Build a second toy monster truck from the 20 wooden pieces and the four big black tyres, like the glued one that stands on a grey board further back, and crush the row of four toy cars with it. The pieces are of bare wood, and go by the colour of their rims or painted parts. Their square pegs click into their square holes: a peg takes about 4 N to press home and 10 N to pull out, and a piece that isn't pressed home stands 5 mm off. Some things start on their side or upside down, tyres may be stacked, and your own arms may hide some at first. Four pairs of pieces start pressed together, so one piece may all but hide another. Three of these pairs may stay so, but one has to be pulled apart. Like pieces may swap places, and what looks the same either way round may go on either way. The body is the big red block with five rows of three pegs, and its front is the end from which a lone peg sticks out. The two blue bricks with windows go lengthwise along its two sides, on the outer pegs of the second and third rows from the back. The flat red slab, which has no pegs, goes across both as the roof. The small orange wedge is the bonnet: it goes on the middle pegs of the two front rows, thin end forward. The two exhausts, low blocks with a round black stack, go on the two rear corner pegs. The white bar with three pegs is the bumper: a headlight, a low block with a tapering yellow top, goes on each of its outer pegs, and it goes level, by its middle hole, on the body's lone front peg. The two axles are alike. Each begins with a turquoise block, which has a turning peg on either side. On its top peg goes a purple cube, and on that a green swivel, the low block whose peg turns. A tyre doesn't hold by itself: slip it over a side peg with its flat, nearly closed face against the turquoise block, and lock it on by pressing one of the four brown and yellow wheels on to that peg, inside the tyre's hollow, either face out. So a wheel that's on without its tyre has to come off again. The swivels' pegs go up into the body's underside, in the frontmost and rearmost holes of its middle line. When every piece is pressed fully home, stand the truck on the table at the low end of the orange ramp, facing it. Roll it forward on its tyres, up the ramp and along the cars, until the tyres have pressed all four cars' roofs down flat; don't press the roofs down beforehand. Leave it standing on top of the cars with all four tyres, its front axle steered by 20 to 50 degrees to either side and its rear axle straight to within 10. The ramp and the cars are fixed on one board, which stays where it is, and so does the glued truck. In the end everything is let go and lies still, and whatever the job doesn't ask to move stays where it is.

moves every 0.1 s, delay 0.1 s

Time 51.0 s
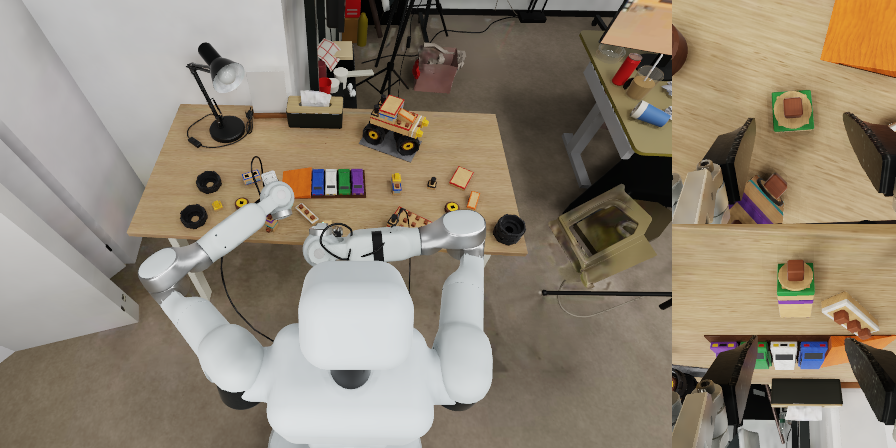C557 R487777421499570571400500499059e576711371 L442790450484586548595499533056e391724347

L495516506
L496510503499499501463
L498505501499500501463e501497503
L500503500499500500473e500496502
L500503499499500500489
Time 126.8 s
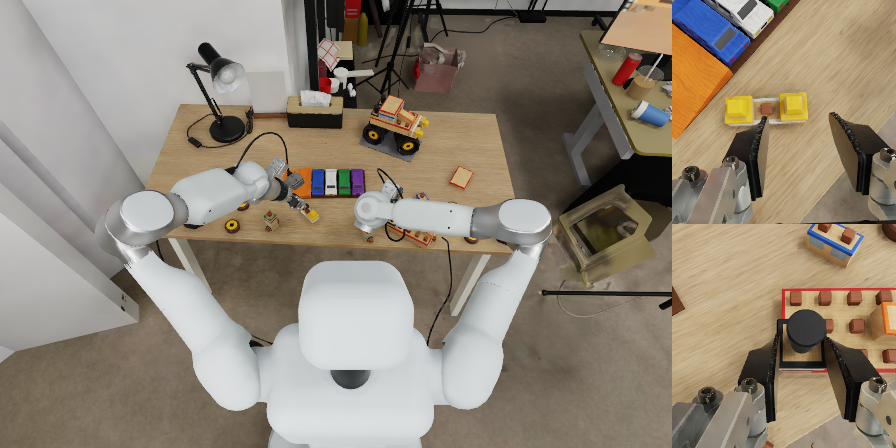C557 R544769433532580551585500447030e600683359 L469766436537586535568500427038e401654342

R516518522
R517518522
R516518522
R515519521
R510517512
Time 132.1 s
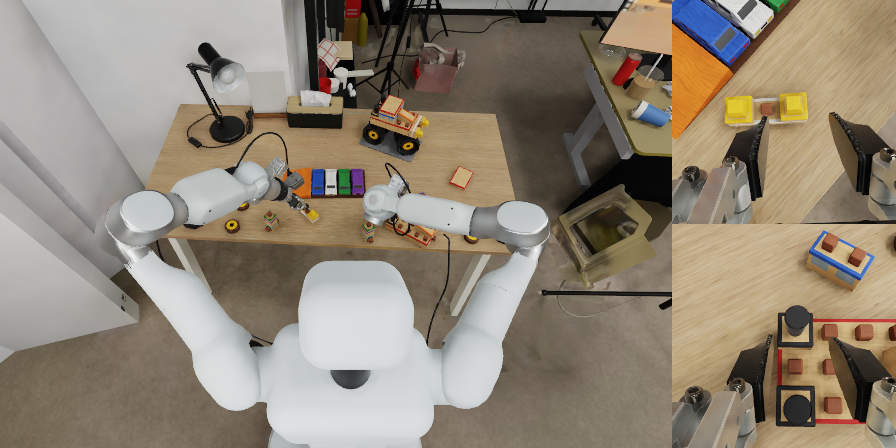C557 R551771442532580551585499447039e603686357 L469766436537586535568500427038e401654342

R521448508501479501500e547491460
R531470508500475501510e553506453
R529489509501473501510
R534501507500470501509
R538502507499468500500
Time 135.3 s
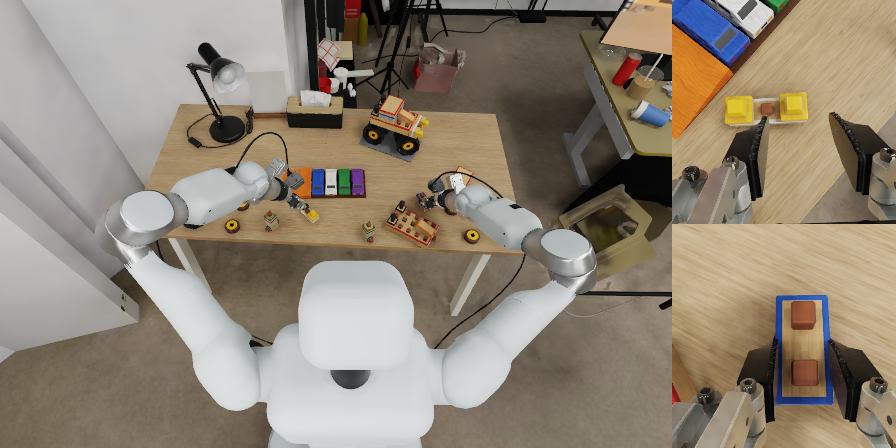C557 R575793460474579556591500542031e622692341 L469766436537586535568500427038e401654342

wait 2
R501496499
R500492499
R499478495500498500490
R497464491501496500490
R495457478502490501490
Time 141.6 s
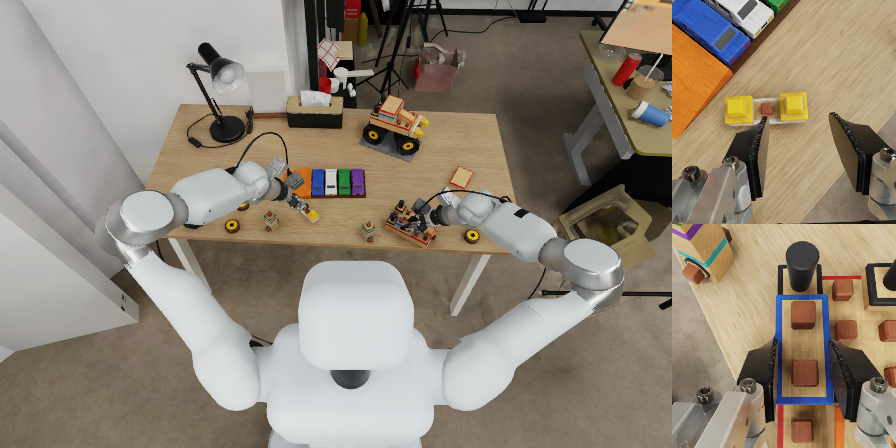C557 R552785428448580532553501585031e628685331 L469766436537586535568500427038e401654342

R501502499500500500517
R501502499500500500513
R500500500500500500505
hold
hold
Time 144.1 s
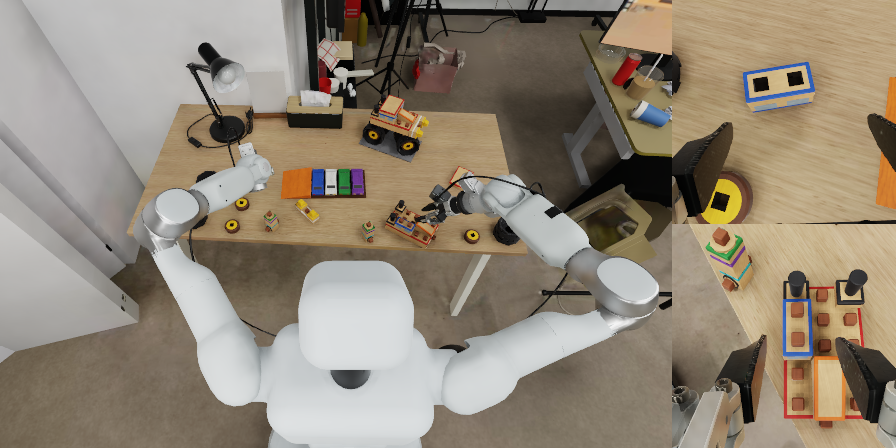C557 R561762422448580531554501584047e634679317 L421777476479580556594501533084e405675357

L496501506501497500500e496514502
hold
hold
hold
hold
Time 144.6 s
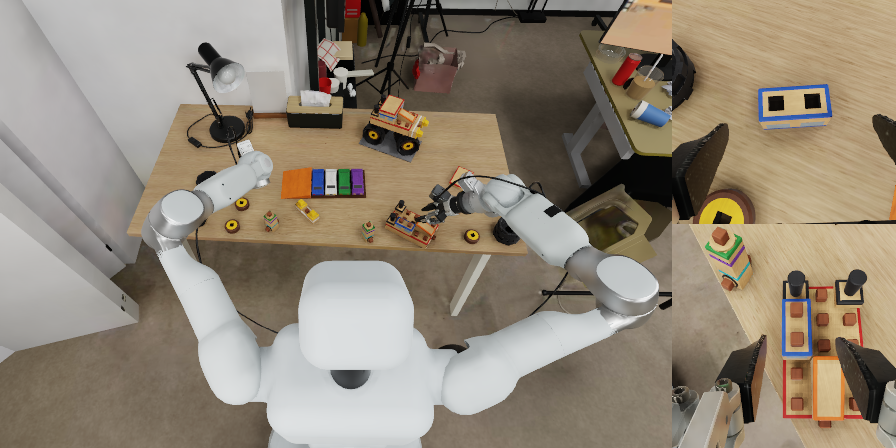C557 R561762422449580532553501585047e633678317 L418778479476579556592500539087e406679360

hold
hold
hold
L499506502
L498511504
L497522509e499526506
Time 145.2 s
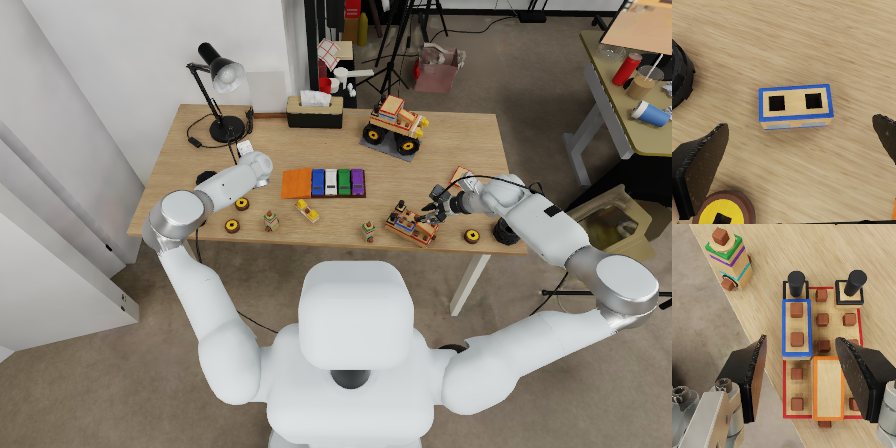C557 R561762423448580532553501585047e633678317 L418779480476579556592500540087e406681360

L496528513e501534508
L495531513
L494525514
L495516512
L495512509e504518504
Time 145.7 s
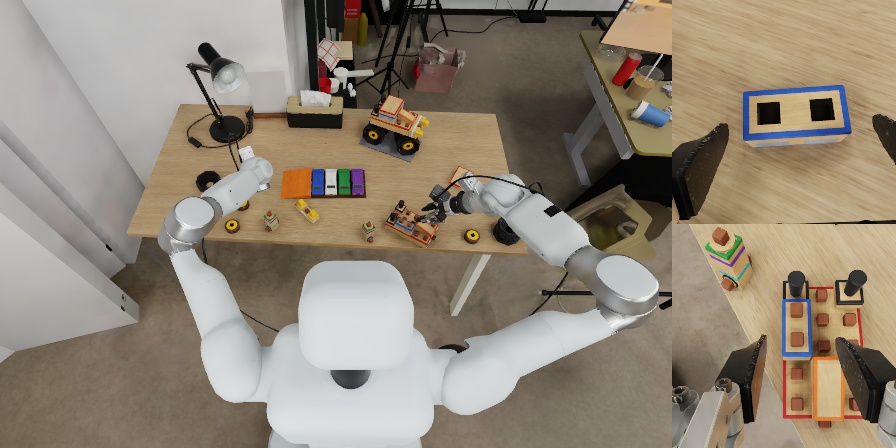C557 R561762423448580532553501585047e633678317 L415791486476579556592500539088e408693364

L498505506500500500463e500513501
L501503502500499499463
L500499501500500499473
L500499500500500500488
L500499500500500500488
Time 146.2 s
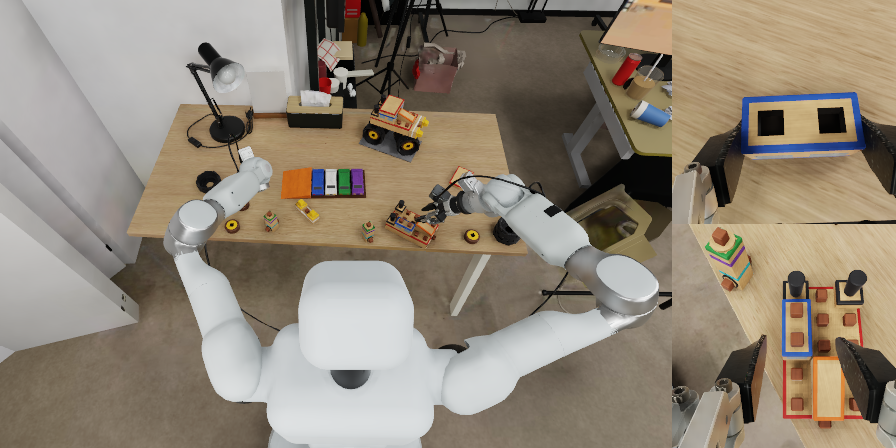C557 R561762423448580532553501585047e633678317 L415794487476579556592500539063e409697365

L501499501500500500488
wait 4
R492493502501497504500 L500495500
R485486504502494508500 L500489500
R473474508505488516500 L510476495502500493490
R463463510507484523500 L521467489503501487490
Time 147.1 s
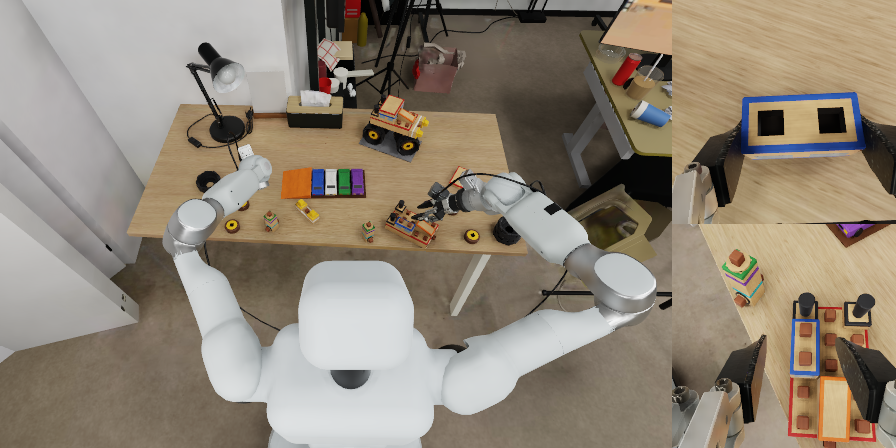C557 R555757423438573529546504589047e632678320 L415791487477580556592499540063e407696363

R461461512507483525500 L536465481505502478490e456496469
R461461513507483525500 L550469476506503470490e450508462
R465466513506485522500 L554473471506504467490
R470471512506487519500e481526536 L554474470506504468490
R474475510505488516500e482527532 L553474470506503469490
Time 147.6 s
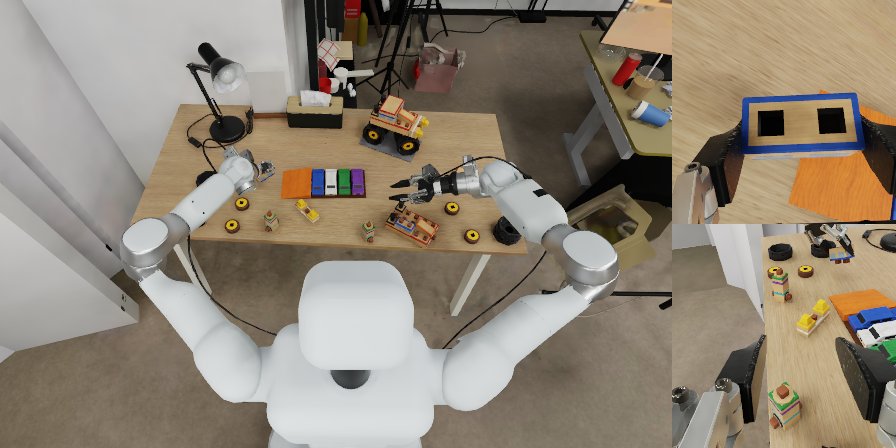C557 R534736427407536511514505599047e625684335 L434775477516576563582454535063e388696348

R476477509504490515500 L552475470506503469490e472532466
R488487507503495509500 L552475469506504469490e477538467
R499498504 L551475469505503468490
R503500502 L550475469505503469490
L550476469506503469490
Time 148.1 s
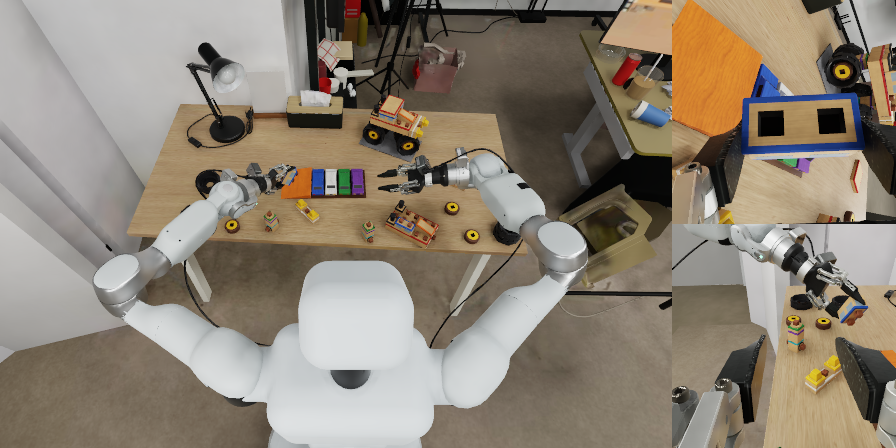C557 R526729430402519501501501600047e619692345 L460760463555547569544413523063e376709332

L549478468505503469490e497544481
L549479468504503470490e503557481
L546477471505503470490
L544478472505503472490
L538482475503502475490
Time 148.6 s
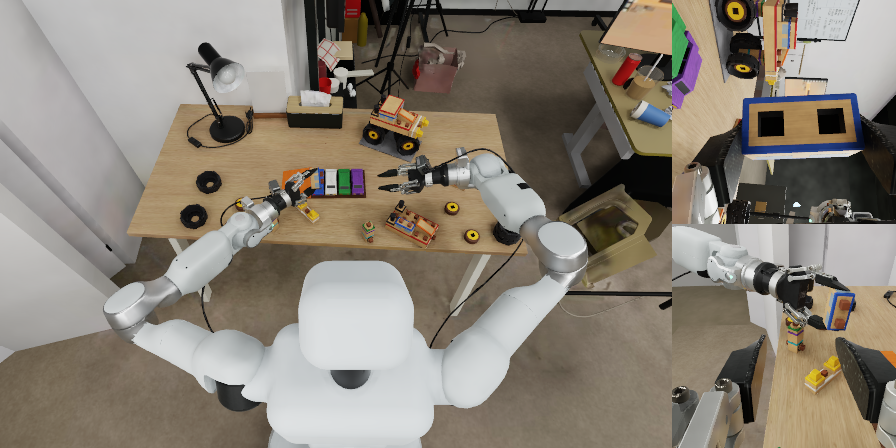C557 R526729430402519501502501600047e619692345 L484746449573503568493401512063e377729324

L536482477503502477490e520547493
L532483480503502479490e523546494
L529485481503502480490
L527485482503502481490
L527486483503502482490e534544492
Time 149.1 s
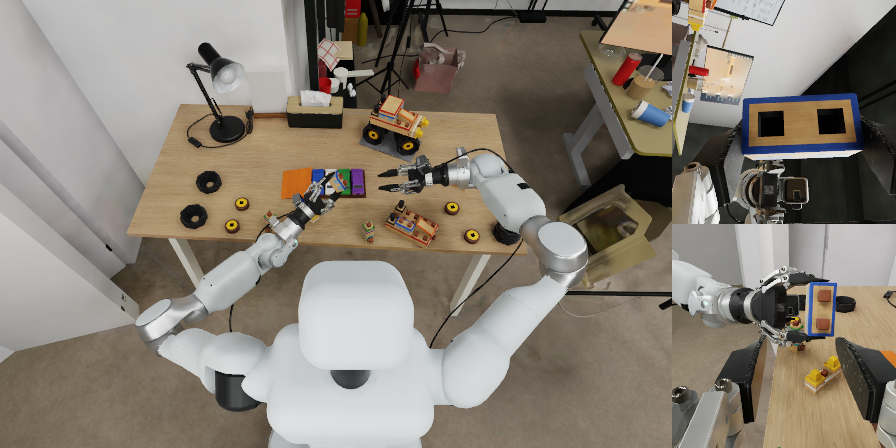C557 R526729430402519501502501600047e619692345 L501736438570469565455411506063e387750322

L527487484503501482490e541549489
L523487485502500481490
L513494491501501489490
L504500498e510510496
L499502502e504505496
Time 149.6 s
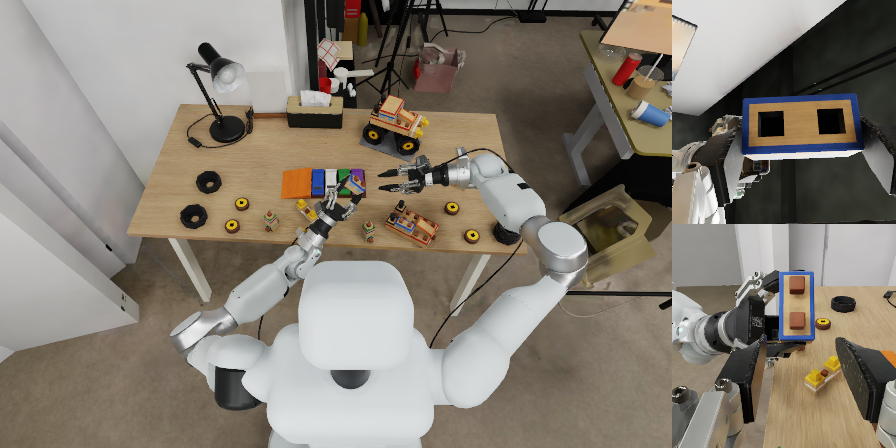C557 R526729430402519501502501600047e619692345 L512730431561449561434425504063e402766321

hold
hold
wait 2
R495501501
R491502501
R480503501499500499500
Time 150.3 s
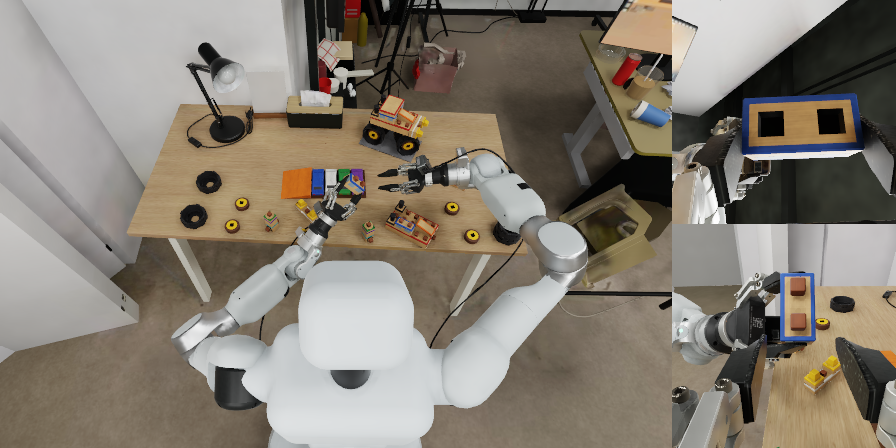C557 R526729430402519502502501600047e619692345 L512730432561450561434425504063e403767320

R471504500
R468504498499498499500
R471504498
R478505499e495506506
R483505498e497508504
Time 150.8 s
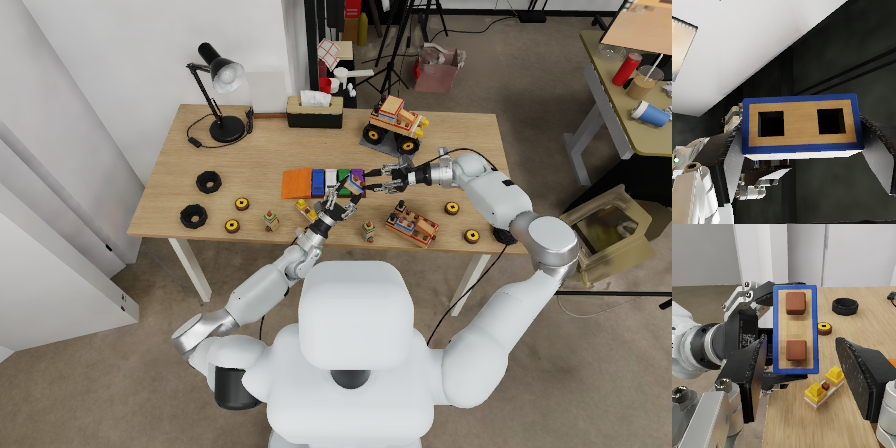C557 R513730431402520501502502600047e615692349 L512730432561450561434425504063e403767320

R485503499
R484503498
R489502498499499499471
R495501498499499499471
R498501499500500500480
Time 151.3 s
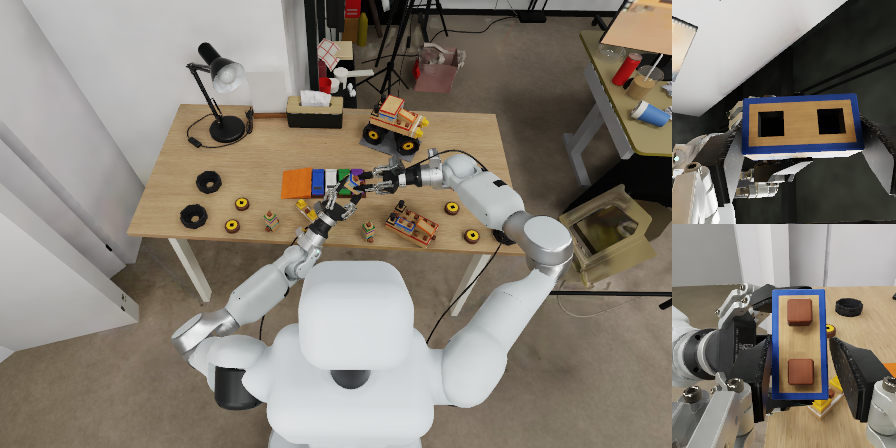C557 R508732431402520501501503600035e614694350 L512730432561450561434425504063e403767320

R499500500500500500488
R499500500500500500488
R499500500500500500488
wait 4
L500501499500500500521
L500501499500500500521
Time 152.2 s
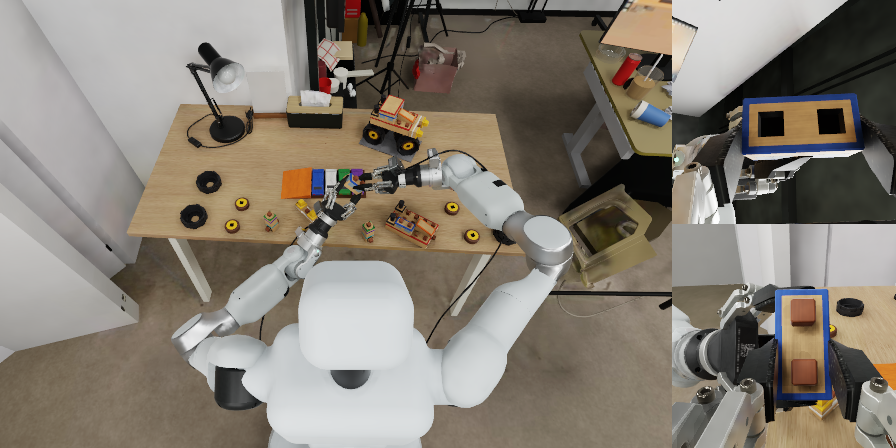C557 R507732431402520501501503600031e614694350 L512730432561450561434425504065e403767320

L500500500500500500517
L500499500500500500506
hold
hold
hold
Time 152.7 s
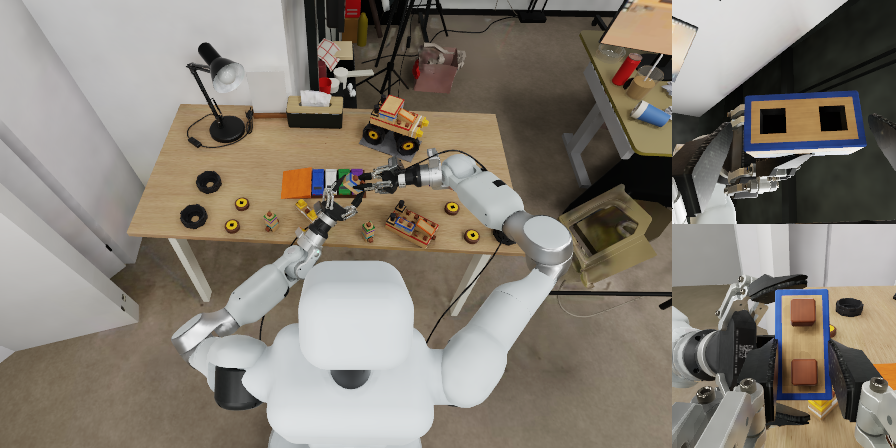C557 R507732431402520501501503600031e614694350 L512730432561450561434425504083e402767318

hold
L489509489
L479518479
L474525474e486504462
L474523473e489505460
L482514485
L493505497
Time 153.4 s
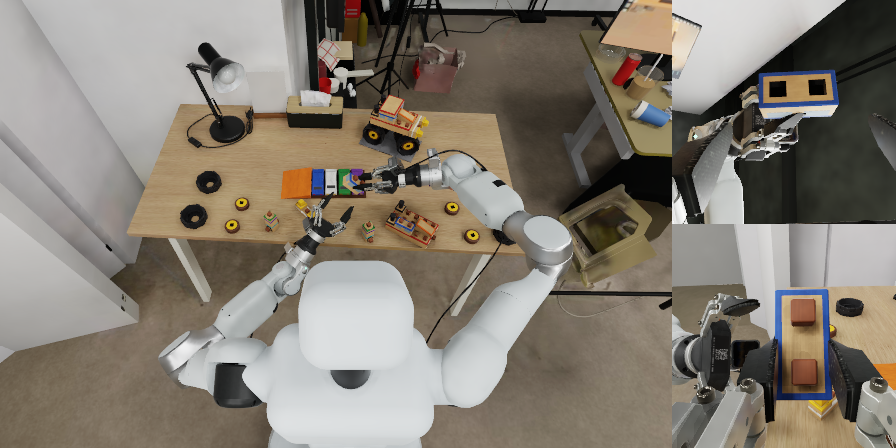C557 R507732431402520501501503600031e614694350 L502739421561450561434425505083e397767307

L499497500
L499498500
L499498500
hold
hold
hold
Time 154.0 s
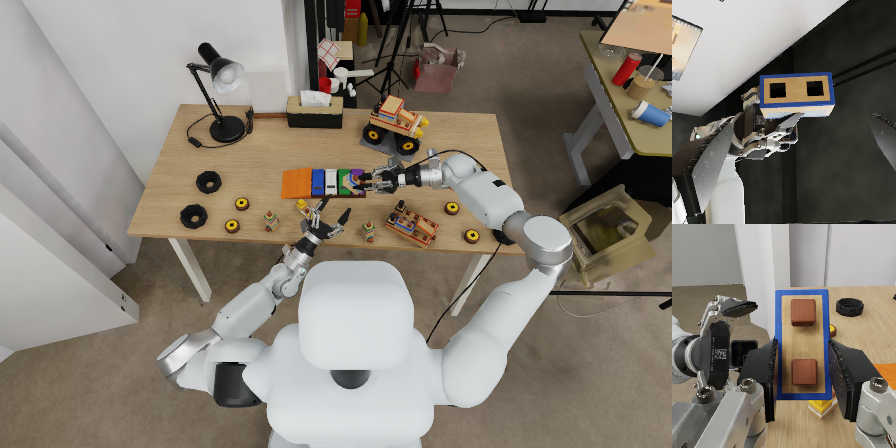C557 R507732431402520501501503600031e614693350 L501739421561450561434425504083e396767306

hold
R509506500499502497490
R517512501498504494490
R536522502497508488490
R548530502496510483490
R554532502495511482490
R552532501495511482490e520497474
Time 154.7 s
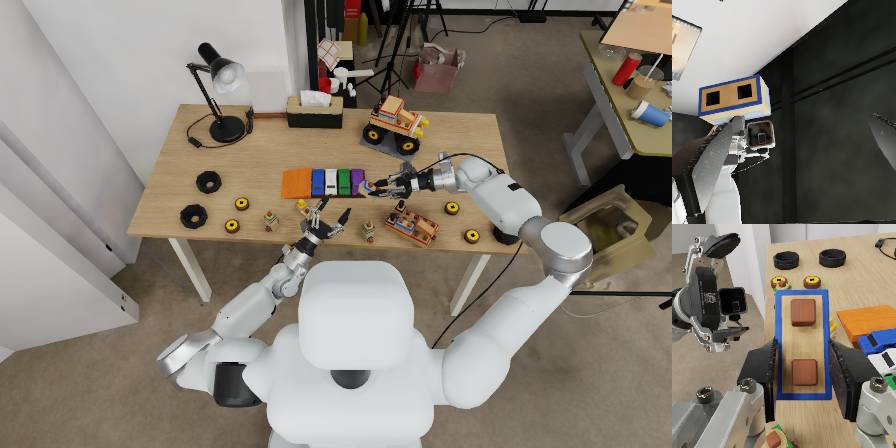C557 R523742431409540510514506599031e620689343 L501739421561450561434425504083e396767305

R553532501495511482490e519500476
R552529502495512483490
R551530502496511483490
R552532501495511483490
R551532501495511483490
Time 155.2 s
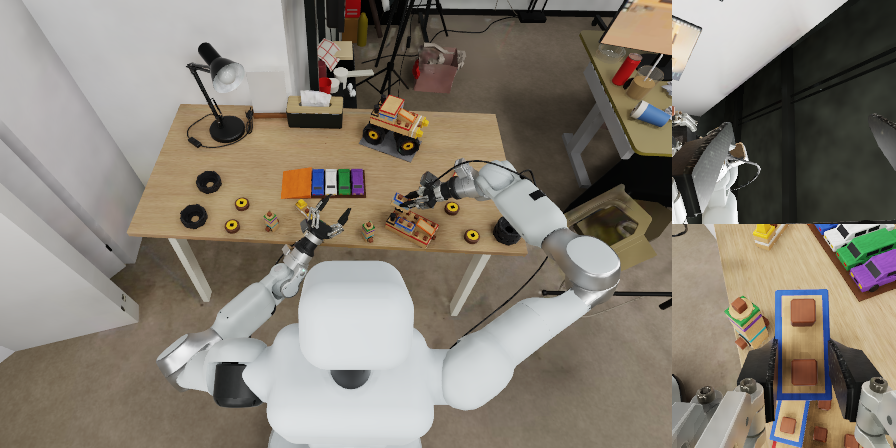C557 R550760432430568522536507593031e628687332 L501739421561450561434425504083e396767305

R549530501496510483490e506502491
R547529501496510484490e505503493
R544527501496510486490
R526516500497506491490
R509505500499502497490
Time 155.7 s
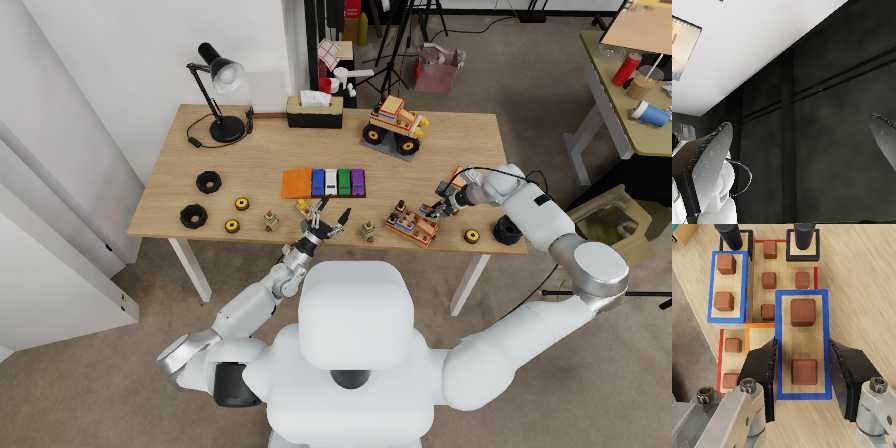C557 R574775433457586526553502585031e630686329 L501739421561450561434425504083e396767305

hold
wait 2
R497502503
R494503505
R486507509
R481509514
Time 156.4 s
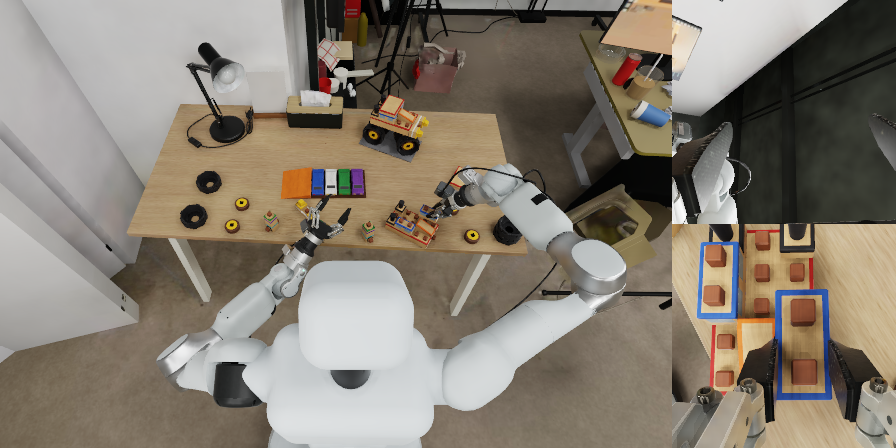C557 R573776434458587526554501584031e628686331 L501739421561450561434425504083e396767305

R478510515
R479510516
R484510510
R489509503
R496506499e497495502
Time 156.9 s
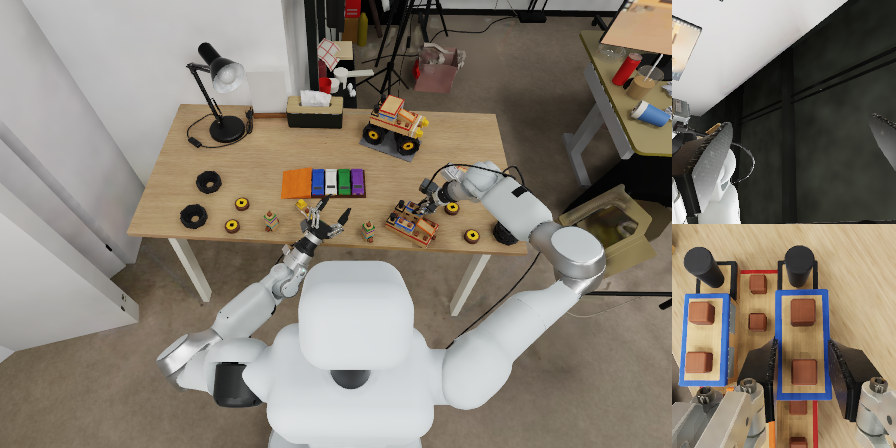C557 R563781441458587526553501584031e623687339 L501739421561450561434425504083e396767305

R498502499e498494501
hold
hold
hold
R500502499500501501490
R500504500
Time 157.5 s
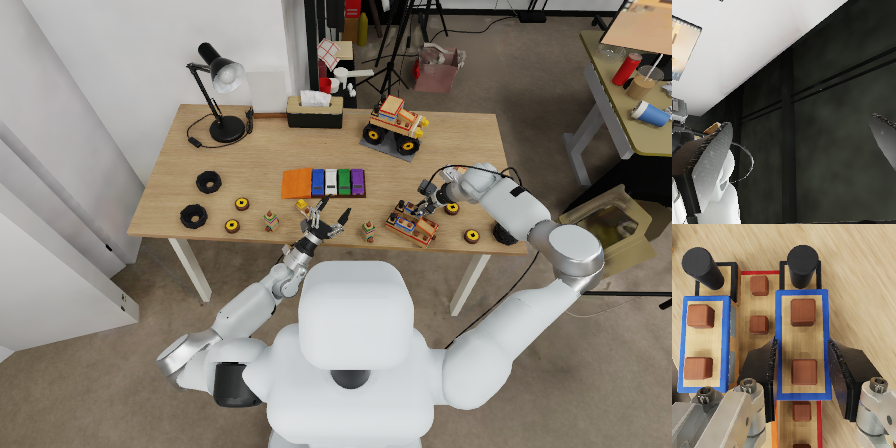C557 R562782441458587526554501584031e622686340 L501739421561450561434425504083e396767305

R500505499
R500504500
R501505499
R501505499
R500506499e496495503
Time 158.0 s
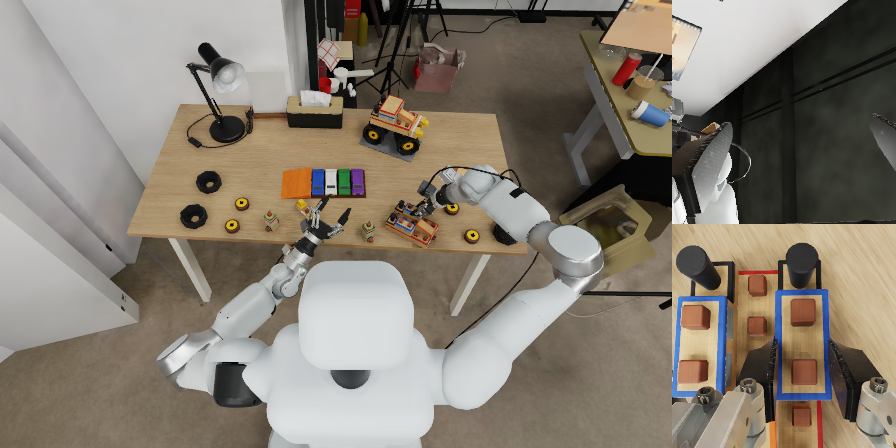C557 R562783441458587526554501584031e622687340 L501739421561450561434425504083e396767305

R500506500e495495504
R501506500
R501508499
R502510497
R502511496498500500490
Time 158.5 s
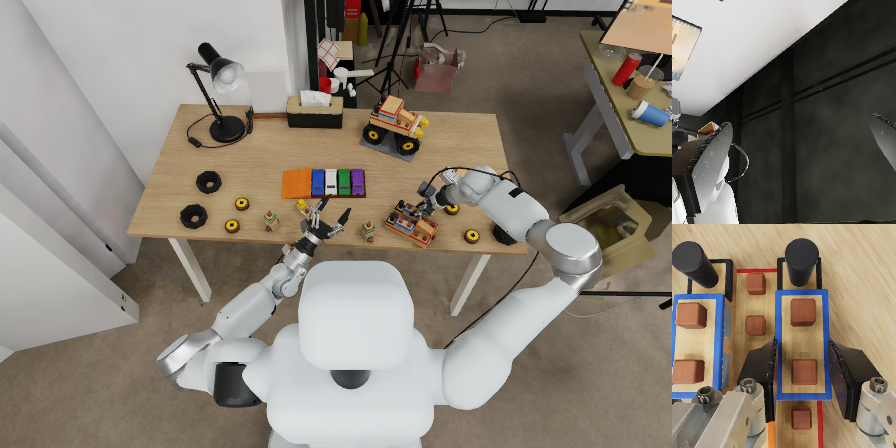C557 R562784441457586527554501584031e622686341 L501739421561450561434425504083e396767305

R503512496
R503512495
R504513494e497497503
R504514493498500498490e496497503
R500500500500500500490
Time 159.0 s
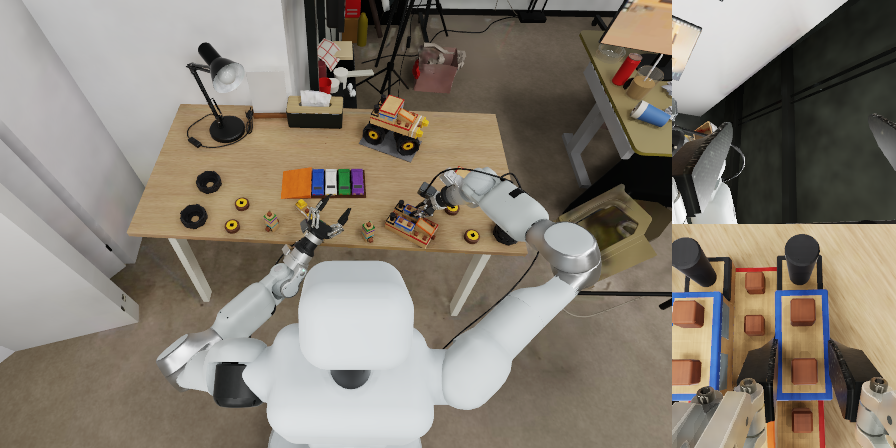C557 R561785441455585527554502584031e621686341 L501739421561450561434425504083e396767305

hold
R501502499
R500502499
R500501499
R500500500
R500501500500500500517
R500501500500500500517
R501500500500500500514
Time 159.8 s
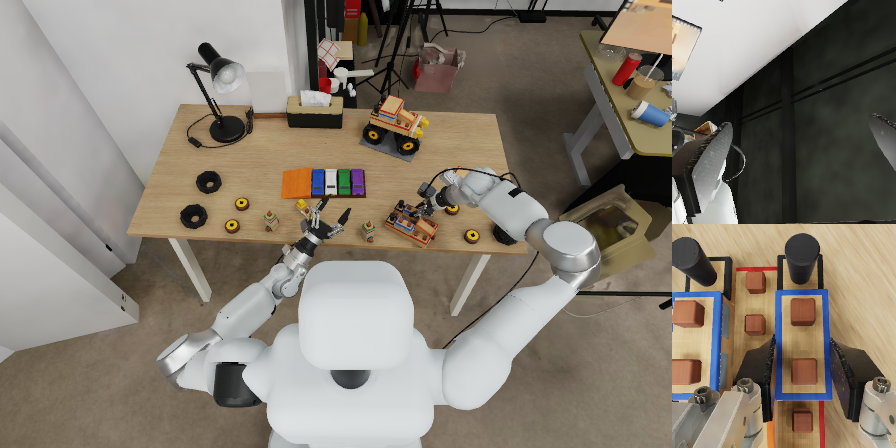C557 R561786441456586527554502584038e621685341 L501739421561450561434425504083e396767305

R501499500500500500505
hold
hold
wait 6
R502496499
R504491498
